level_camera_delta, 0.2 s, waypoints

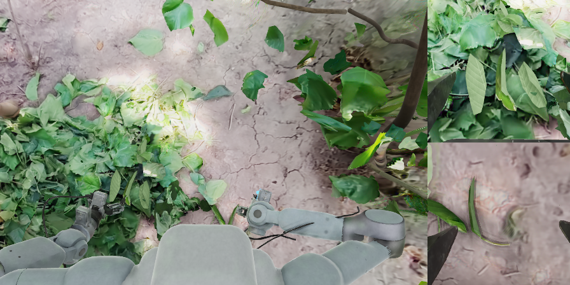R 178 1386 211, 4 99 14, 95 1 -32, 101. L -371 1298 288, 21 66 72, 96 0 -28, 101. Camera 1561, 1 93 36, 100 -1 0

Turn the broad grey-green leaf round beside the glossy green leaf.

done
